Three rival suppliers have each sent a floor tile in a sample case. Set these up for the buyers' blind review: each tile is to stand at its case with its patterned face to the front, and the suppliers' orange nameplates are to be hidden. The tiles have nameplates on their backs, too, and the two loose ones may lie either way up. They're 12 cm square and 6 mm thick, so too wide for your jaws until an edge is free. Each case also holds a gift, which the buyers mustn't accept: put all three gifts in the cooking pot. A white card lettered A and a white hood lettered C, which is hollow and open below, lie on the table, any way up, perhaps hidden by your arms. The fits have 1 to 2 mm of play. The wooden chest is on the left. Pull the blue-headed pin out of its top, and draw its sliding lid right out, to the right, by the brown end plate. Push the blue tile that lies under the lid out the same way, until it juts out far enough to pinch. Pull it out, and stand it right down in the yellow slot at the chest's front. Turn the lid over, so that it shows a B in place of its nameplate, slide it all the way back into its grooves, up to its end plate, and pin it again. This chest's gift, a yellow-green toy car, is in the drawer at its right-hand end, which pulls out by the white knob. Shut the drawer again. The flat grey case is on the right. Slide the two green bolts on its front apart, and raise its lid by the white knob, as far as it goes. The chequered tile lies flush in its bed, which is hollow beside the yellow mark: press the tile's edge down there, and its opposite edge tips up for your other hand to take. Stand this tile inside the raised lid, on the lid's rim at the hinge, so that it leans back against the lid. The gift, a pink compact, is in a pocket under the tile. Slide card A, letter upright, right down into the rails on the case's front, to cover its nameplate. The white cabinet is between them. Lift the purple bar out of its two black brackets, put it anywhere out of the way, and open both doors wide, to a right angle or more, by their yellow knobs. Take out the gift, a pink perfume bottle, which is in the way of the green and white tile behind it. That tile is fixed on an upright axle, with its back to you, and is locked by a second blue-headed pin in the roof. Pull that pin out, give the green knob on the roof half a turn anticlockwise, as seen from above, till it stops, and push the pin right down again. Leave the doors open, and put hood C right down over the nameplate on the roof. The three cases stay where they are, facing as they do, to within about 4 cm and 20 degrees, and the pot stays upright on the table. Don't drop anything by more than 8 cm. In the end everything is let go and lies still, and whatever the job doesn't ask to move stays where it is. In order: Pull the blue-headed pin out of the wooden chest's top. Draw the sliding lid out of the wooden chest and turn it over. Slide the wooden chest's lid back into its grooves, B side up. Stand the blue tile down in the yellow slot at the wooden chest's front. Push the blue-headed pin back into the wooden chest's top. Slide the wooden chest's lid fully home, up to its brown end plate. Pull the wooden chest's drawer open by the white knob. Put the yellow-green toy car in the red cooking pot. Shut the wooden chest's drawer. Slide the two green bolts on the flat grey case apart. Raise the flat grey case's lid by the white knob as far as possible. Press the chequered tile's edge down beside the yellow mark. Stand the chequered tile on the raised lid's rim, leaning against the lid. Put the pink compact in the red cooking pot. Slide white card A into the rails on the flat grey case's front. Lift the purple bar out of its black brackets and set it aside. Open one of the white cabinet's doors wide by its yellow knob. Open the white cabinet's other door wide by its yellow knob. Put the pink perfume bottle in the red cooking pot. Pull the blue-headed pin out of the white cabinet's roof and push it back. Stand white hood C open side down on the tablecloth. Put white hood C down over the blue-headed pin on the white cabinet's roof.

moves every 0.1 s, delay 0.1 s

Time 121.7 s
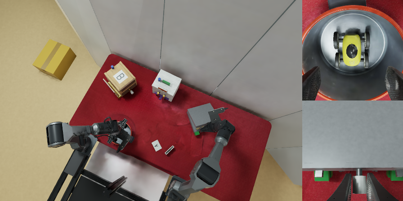C574 R581794293494598519597501526015 L447800282500600500442500418071

R497482518
R498486515503500499500
R499488514504500499516
R499489514505500499516
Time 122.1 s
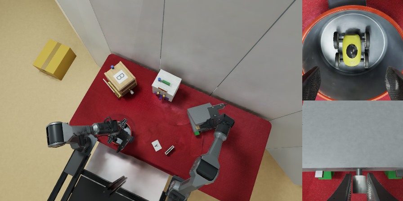C574 R581791295495599514597501526018 L447800282500600500442500418071

R499491512504500499509
R497495508503500500500
R497495508
R497496508
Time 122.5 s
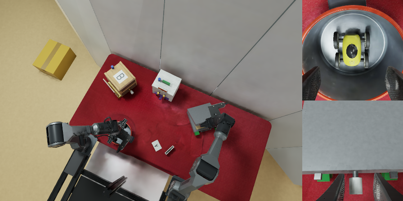C574 R581790297496599516597499525030 L447800282500600500442500418071

R499500501
R501504494503499500500
R503510487508499501500
R505514485512499502500
R505510491511499502500
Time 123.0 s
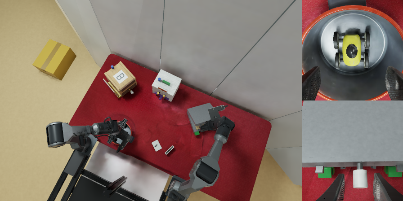C574 R581792292495598518597500525030 L447800282500600500442500418071

R504508496516499502500
R504507498519499503500
R503505500517499502500
R504504501515499502500
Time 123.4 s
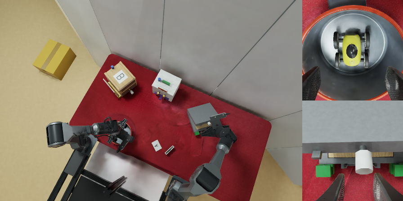C574 R582796288490594533597501526030 L447800282500600500442500418071

R504503501514499501500
R504504500514499501500
R504503500513500501500
R504501501510500500500
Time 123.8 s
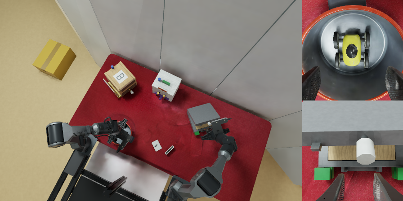C574 R582798286486588545596502527030 L447800282500600500442500418071

R505501501510501500500
R505502500510501500500
R505502500509501500500
R504500502506500499500
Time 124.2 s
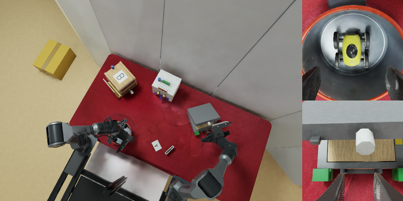C574 R582799285485583553596501526030 L447800282500600500442500418071

R503499503504500499500
R503499503
R503500503
R502500502
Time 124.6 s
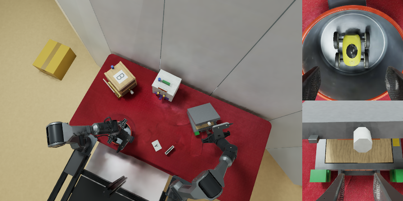C574 R583799285485581556596499527030 L447800282500600500442500418071

R502500502
R502500502
R502500503
R502500503
R502500502
R502500503
R502500503
R502500502
R502500502501501500478
R502500503501501500478
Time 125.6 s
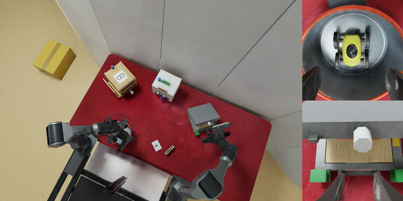C574 R583799285485581556596499527024 L447800282500600500442500418071

R502500503501501499491
R502500503
R502500503
R502499503
R500499509
R498498514
R497486523503501500500
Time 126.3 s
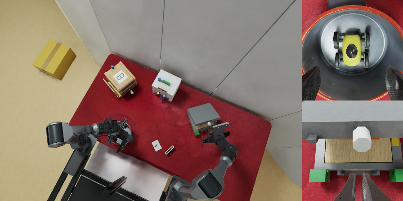C574 R583799285485581556596499527006 L447800282500600500442500418071

R495474531504501501500
R494465536505501501500
R491462538505500501500
R488462543506499501500
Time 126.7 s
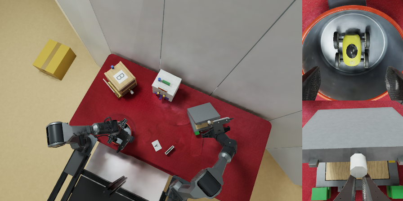C574 R582793293485580559597500525006 L447800282500600500442500418071

R487462548507499501500
R487468549507499501500
R487476548507500502500
R490486538505500502500
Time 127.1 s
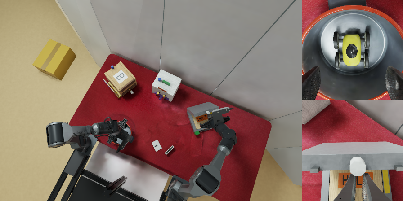C574 R578782307484576563597498526006 L447800282500600500442500418071

R490490539505500501500
R489492543505500501500
R489494542505500501500
R490497538505501501500
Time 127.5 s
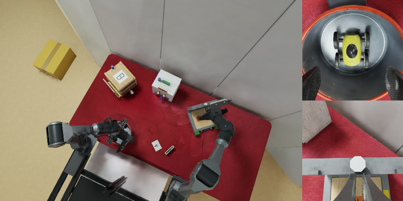C574 R575779318483573566596499526006 L447800282500600500442500418071

R492500533504501501500
R493501532504501501500
R493503531504500501500
R493504531504501501500
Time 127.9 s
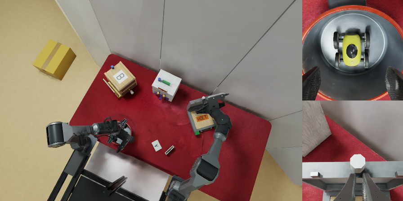C574 R573779326482571568596499527006 L447800282500600500442500418071

R494504527504501501500
R495503523504501501500
R497502517503501501500
R498501513
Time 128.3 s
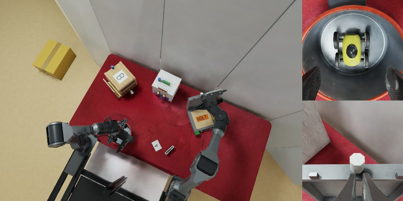C574 R571780332482570569596499527006 L447800282500600500442500418071

R501502504502501501495
R504504498502501501495
R510510486500500500500
R514513476499499499500
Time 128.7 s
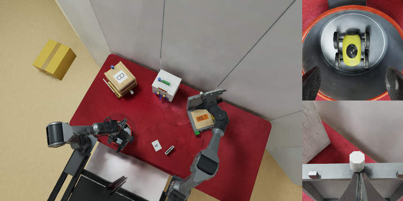C574 R571782332481569569596500527000 L447800282500600500442500418071

R519515472495497497500
R520517474492495495500
R520521477488492493500
R520526478484489492500
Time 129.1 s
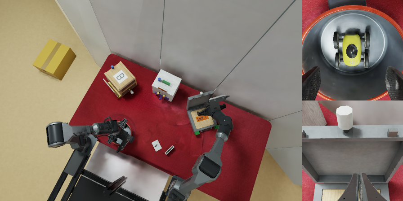C574 R577787323481574564596499529000 L447800282500600500442500418071

R521529481483489492500
R519529483483491494500
R515524487486493495500
R513520489489495496500
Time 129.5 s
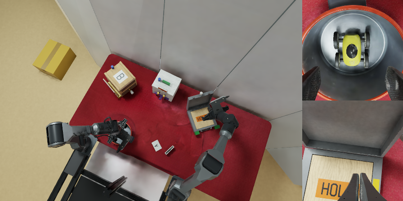C574 R583795316481586547591497542000 L447800282500600500442500418071

R511516492491496496500
R510514494493496497500
R509512495494497498500
R508511496495498498500
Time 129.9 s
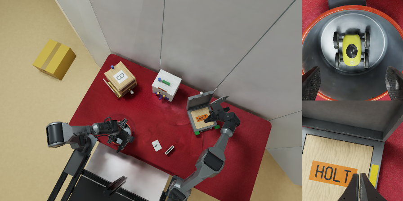C574 R586799313483591537588498547000 L447800282500600500442500418071

R506509498496498499500
R506509499497498499500
R506509498496498499500
R506509497496498498500
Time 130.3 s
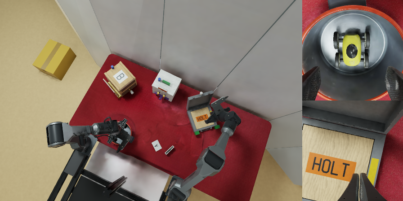C574 R588802311483593532587499549000 L447800282500600500442500418071

R505508498497499498500
R503506501
R502504502
R501504503
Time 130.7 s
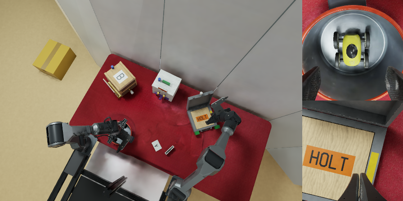C574 R589803310484594529587499550000 L447800282500600500442500418071

R501504503
R501503503
R501503503
R501503503
R501503503
R501503503
R501503503
R500502502
hold
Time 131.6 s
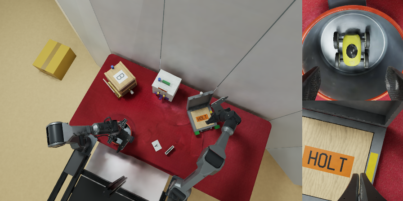C574 R589804310484594529587499550000 L447800282500600500442500418071

hold
hold
L508500501500502498460
L517500502500503496460
L531500503501506492472
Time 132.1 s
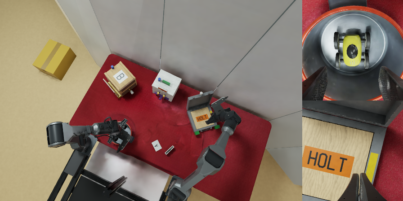C574 R589804310484594529587499550000 L447800282500600500442500419046

L541500504501507490491
L546500504501507488500
L548499503501507488500
L548499502501507488500
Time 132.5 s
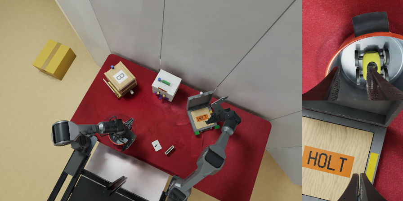C574 R589804310484594529587499550000 L459801284508600502436507423028

L549499502501508488500
L538499501501506490500
L538499501501506490500
L541499502501506489500
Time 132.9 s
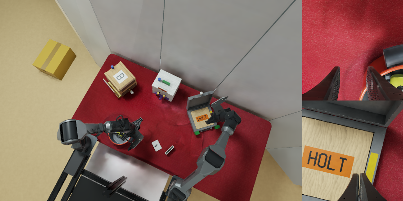C574 R589804310484594529587499550000 L472801286519598502431515429028

L547498502502506488500
L538498502502505489500
R500505501 L538498502502505489500
R500510502 L541498502502506489500
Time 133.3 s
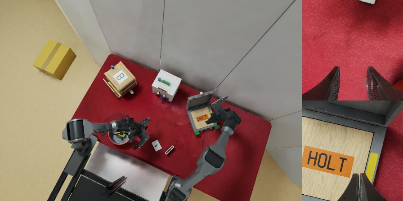C574 R589804310484594529587499550000 L484802287528596503429523434028

R500513502500499500500 L547497502503507487500
R500511502 L538496501503505489500
R499514502 L538496502503504489500
R498518502 L542497502503505489500
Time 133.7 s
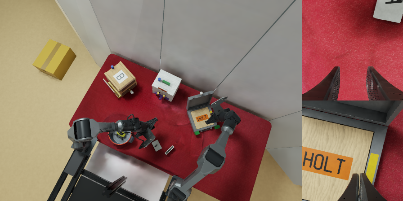C574 R590807311484595529587499549000 L497802288538592504427532440028

R497522502501498500500 L547497503504506487500
R496519502 L538496502503505489500
R495514502 L538496502504504488500
R496510502 L542496503505504488500
